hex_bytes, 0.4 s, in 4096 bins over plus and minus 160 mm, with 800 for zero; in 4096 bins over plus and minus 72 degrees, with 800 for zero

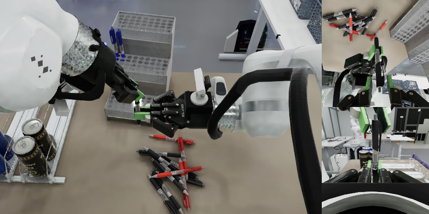R -40 516 420, -100 0 0, 0 0 100, 10. L -45 441 419, 52 82 25, -44 1 90, 31. Camera 719, 2 76 65, 100 -2 0

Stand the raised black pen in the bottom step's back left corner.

8138007FE8037FF80ABAE7F88017F37FC7FF800FFF
